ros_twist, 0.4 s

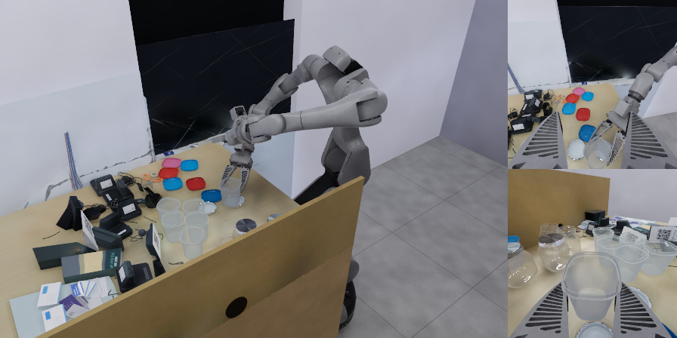R 446 -25 122, 55 67 -50, 77 -64 -2, 84. L 466 17 402, 6 -83 -55, -100 -7 0, 118. Camera 897 1481 1294, -28 -77 -56, -94 34 0

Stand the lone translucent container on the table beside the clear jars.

right_twist: {linear: {x: -0.115, y: 0.168, z: -0.021}, angular: {x: 0.00, y: 0.01, z: 0.85}}
right_gripper: {position: 0.079}
left_twist: {linear: {x: 0.000, y: 0.000, z: 0.000}, angular: {x: 0.00, y: 0.00, z: 0.00}}
left_gripper: {position: 0.119}
